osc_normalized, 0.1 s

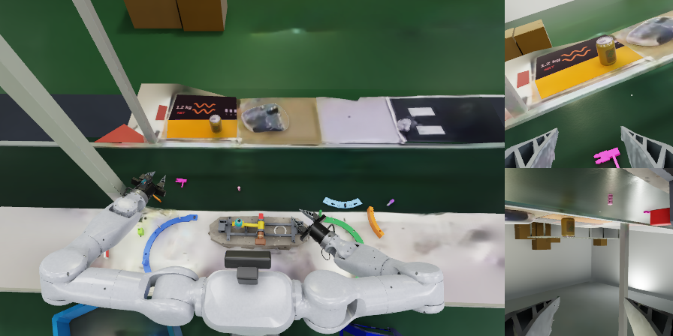R 375 -177 161, 70 70 -14, -71 70 1, 45. L 502 409 241, 88 -17 -44, -29 -93 -23, 45. Camera -124 -32 1317, 53 4 -85, 3 -100 -2

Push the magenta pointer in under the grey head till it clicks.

[0.000, 0.000, 0.000, 0.000, 0.000, 0.000, -0.10, 0.007, 0.020, -0.031, -0.021, -0.005, 0.027, -0.10]
